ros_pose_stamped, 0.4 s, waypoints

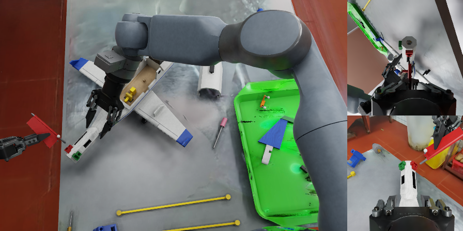R 493 119 77, -35 61 -71, 86 50 0, 49. L 502 232 136, 15 -93 -34, 62 36 -70, 6. Camera 113 41 900, 38 -16 -91, -38 -92 0
right_pose: {position: {x: 0.4934, y: 0.1185, z: 0.0766}, orientation: {x: -0.460, y: -0.803, z: -0.190, w: 0.329}}
right_gripper: {position: 0.0494}
left_pose: {position: {x: 0.5020, y: 0.2319, z: 0.1361}, orientation: {x: 0.231, y: 0.786, z: -0.517, w: 0.246}}
left_gripper: {position: 0.0059}

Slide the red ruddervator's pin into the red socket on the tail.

right_pose: {position: {x: 0.4903, y: 0.1228, z: 0.0756}, orientation: {x: -0.459, y: -0.801, z: -0.192, w: 0.333}}
right_gripper: {position: 0.0478}
left_pose: {position: {x: 0.5009, y: 0.2306, z: 0.1352}, orientation: {x: 0.231, y: 0.787, z: -0.518, w: 0.244}}
left_gripper: {position: 0.0000}
